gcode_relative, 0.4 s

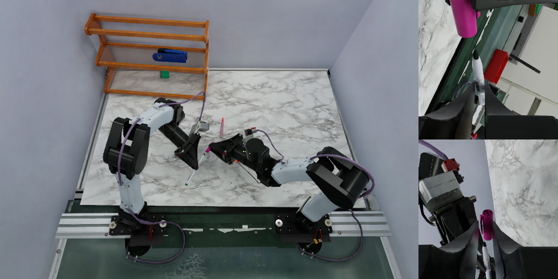R 257 30 122, 64 73 -25, -15 -20 -97, 14. L 177 92 126, -51 -71 -49, -25 -43 87, 11. Camera -171 52 941, 49 -1 -87, -1 -100 1

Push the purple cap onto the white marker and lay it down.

T1 G91 G1 X0.0 Y0.0 Z0.0 A0.0 B0.0 C0.0 S0.0
T2 G91 G1 X-0.8 Y0.3 Z0.3 A0.0 B0.0 C-0.2 S0.0
